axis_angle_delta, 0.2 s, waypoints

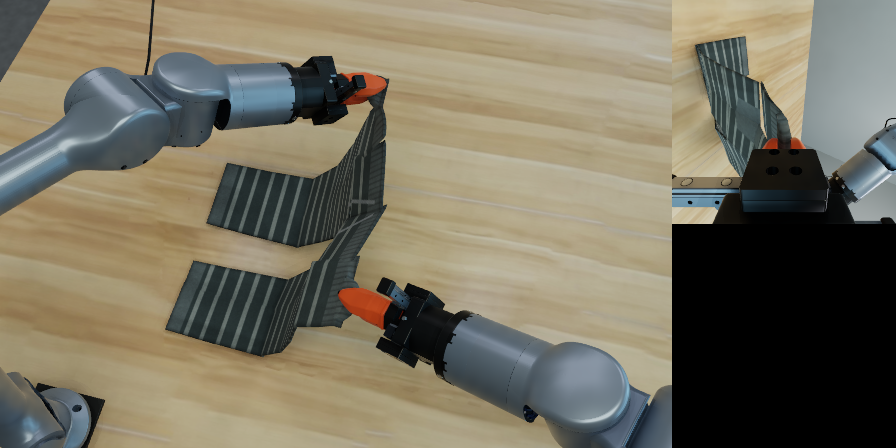R 188 8 337, 32 79 -52, 2 54 84, 12. L 452 33 341, 55 -70 -46, 2 56 -83, 12. Camera 28 -7 918, 38 8 -92, 20 -98 0

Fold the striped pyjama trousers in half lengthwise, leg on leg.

right position: -0.1 -0.3 -0.3; rotation: -0.70 -0.04 0.71 0.6; gripper: 0.0
left position: -0.1 -0.4 -0.5; rotation: 0.99 0.06 -0.12 0.6; gripper: 0.0
